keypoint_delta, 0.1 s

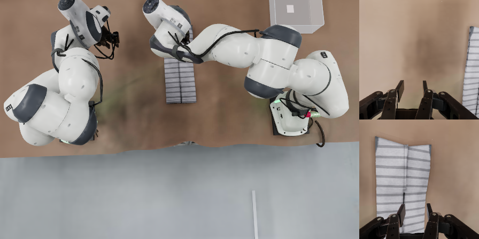R -6 1190 588, 30 95 3, 94 -31 13, 45. L -326 1167 574, 21 98 2, 98 -21 5, 40. Camera 1303, -1 98 18, 100 1 0

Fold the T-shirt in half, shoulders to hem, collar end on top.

R544479525473499488464519508 L500500500496501500505499500
